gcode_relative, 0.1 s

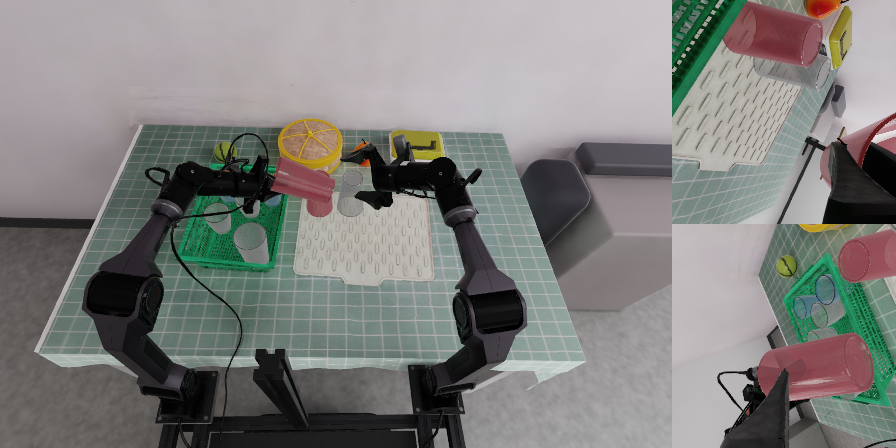R 401 -98 305, 48 72 -50, -36 -36 -86, 94. L 417 79 252, 39 -76 -52, 43 -35 83, 14. Camera -147 -25 926, 56 -4 -83, -3 -100 3

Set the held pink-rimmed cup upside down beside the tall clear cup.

T1 G91 G1 X-3.5 Y1.2 Z3.2 A2.6 B1.2 C-1.3 S94.6
T2 G91 G1 X-2.4 Y-4.4 Z0.6 A-2.4 B1.5 C1.2 S0.0
